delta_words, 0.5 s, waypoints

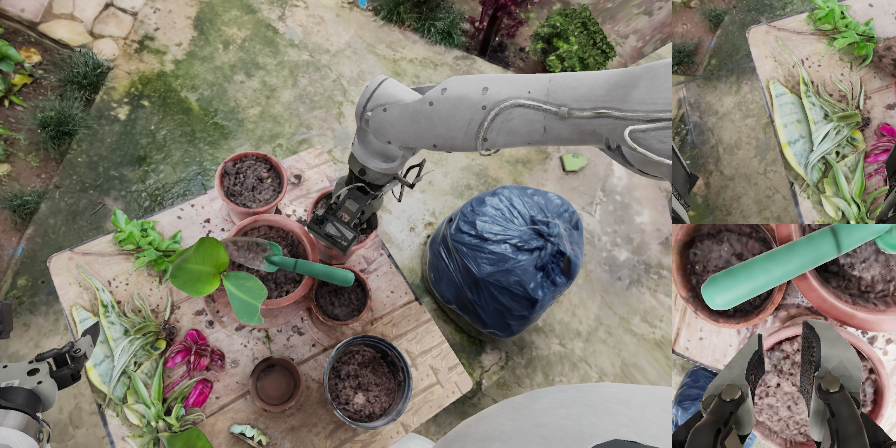R 115 733 340, -20 91 -37, -81 5 58, 22. L -273 661 148, -18 58 80, 97 -1 22, 121. Camera 890, 14 89 44, 99 -15 0

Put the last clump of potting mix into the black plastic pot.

R left 6 down 11 away 27 tipaway 2 ccw 1 tipleft 2 open 1
